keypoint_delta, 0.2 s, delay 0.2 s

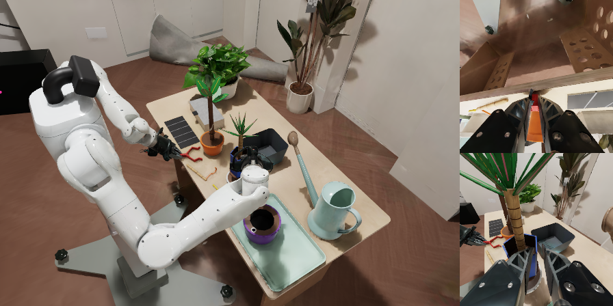R 76 846 742, -2 46 89, 100 0 2, 13. L -222 1066 949, 65 75 13, -19 0 98, 9. Camera 1082, 0 74 67, 100 0 0

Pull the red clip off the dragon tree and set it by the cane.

R501496506502502498493502498 L500500500502500490498500509
